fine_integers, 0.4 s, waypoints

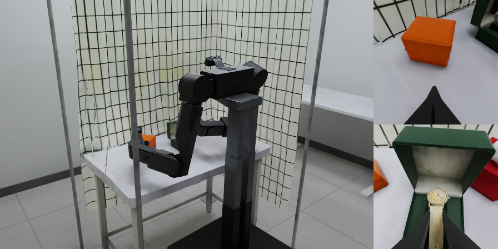R 383 -29 87, 78 -3 -63, -3 -100 1, 14. L 382 262 73, 64 -59 -50, -67 -74 1, 0. Camera -1073 1159 834, 72 -61 -34, -64 -76 0
38320,-2945,8694,28181,-454,13428,1409,38203,26225,7297,22790,-8733,13143,0

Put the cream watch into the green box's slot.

37861,-2559,5894,28323,-230,13300,979,38154,26217,7292,22811,-8833,13181,0
